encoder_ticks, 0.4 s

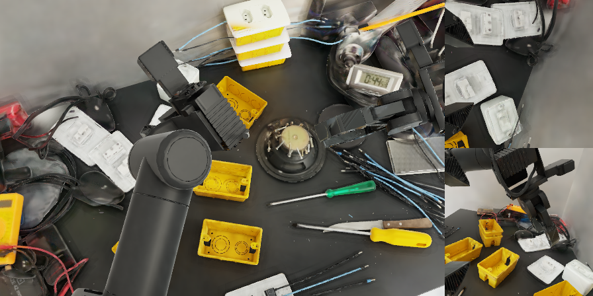R joints -18 -49 11 -89 -100 76 17, 404 -149 208, 13 92 -37, 19 -39 -90, 97. L joints -34 1 -35 -78 74 34 81, 573 62 110, 53 23 -82, 40 -91 1, 77. Camera 164 91 865, 38 -13 -92, -33 -94 0
1843,1490,2173,1034,907,2912,2245,97,1659,2063,1652,1155,2889,2430,2970,77

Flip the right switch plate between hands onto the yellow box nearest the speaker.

1824,1457,2208,1090,851,2907,2263,97,1621,2054,1594,1221,2915,2370,2960,76
